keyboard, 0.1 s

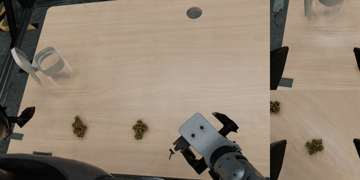R 6 578 175, -32 64 70, 80 -21 56, 82. L -454 589 267, 8 62 78, 100 0 -10, 82. Camera 718, -21 88 43, 97 23 0

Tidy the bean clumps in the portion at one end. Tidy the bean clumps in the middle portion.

esc
